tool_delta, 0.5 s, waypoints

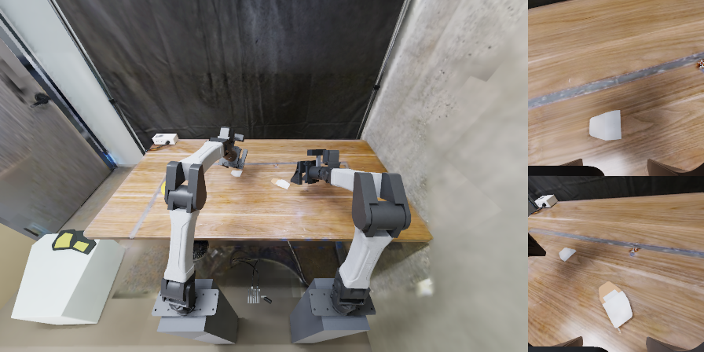R 163 607 585, -57 51 65, 82 32 47, 74. L -150 612 673, 14 79 60, 96 3 -27, 74. Camera 700, 0 70 71, 100 0 0

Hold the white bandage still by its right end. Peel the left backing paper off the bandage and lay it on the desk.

R500500500500500500501 L505496483501502500500
